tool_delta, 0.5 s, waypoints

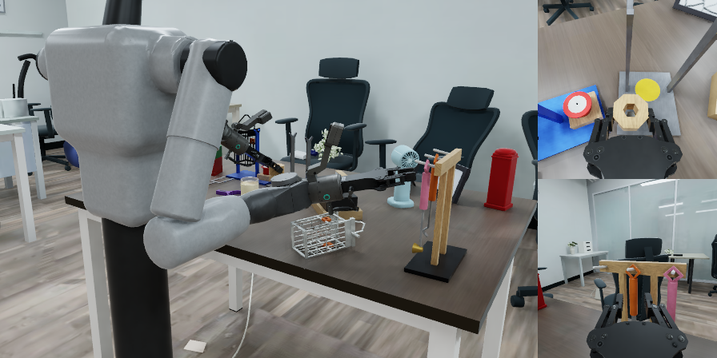R 288 232 915, 96 -22 -20, -20 2 -98, 32. L 20 350 1458, 71 57 42, 51 0 -86, 48. Camera 417, 0 26 97, 100 0 0

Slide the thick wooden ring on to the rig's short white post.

R500500501500500500499 L494501504499500500456
